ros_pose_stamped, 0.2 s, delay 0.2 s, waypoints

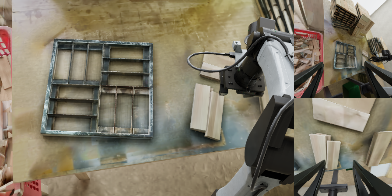R 333 -314 91, -2 0 -100, -9 -100 0, 65. L 279 309 353, 70 -35 -62, 1 -87 50, 98. Camera -2 4 852, 38 -9 -92, -3 -100 8
right_pose: {position: {x: 0.3332, y: -0.3136, z: 0.0913}, orientation: {x: -0.999, y: 0.045, z: 0.010, w: 0.001}}
right_gripper: {position: 0.0655}
left_pose: {position: {x: 0.2794, y: 0.3090, z: 0.3531}, orientation: {x: 0.894, y: 0.102, z: 0.367, w: 0.236}}
left_gripper: {position: 0.0982}

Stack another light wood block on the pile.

right_pose: {position: {x: 0.3344, y: -0.2588, z: 0.0936}, orientation: {x: -0.996, y: 0.090, z: 0.010, w: -0.002}}
right_gripper: {position: 0.0664}
left_pose: {position: {x: 0.2792, y: 0.3086, z: 0.3535}, orientation: {x: 0.894, y: 0.100, z: 0.368, w: 0.236}}
